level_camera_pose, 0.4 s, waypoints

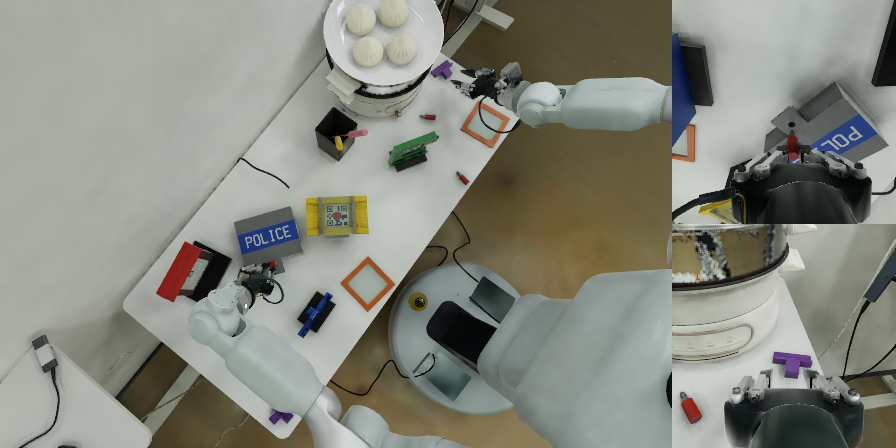R 360 1116 633, -46 64 61, 77 -7 64, 42. L -169 1077 72, 24 87 43, -88 1 48, 14. Camera 1176, 0 99 17, 100 0 0
R590779408454564561577493564042 L458769268524587543412501548014

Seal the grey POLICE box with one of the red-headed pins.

R591782411458571557580500560042 L458769268524587543412501548000
